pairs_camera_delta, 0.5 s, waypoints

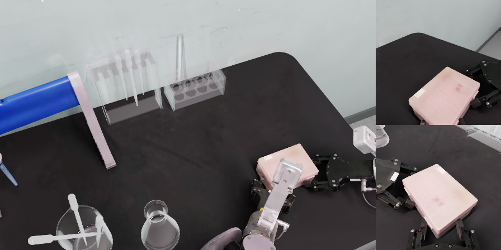R 296 114 849, -83 10 54, 26 -80 54, 51. L 203 147 831, 37 -37 85, 90 36 -24, 58. Camera 796, 0 -56 -83

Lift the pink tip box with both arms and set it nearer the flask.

R: position x=-5 y=-16 z=-32 rotation rx=-0.3 ry=-0.8 rz=-0.5 grip=-7 | L: position x=+3 y=-19 z=-31 rotation rx=+0.0 ry=+0.2 rz=+0.0 grip=-9
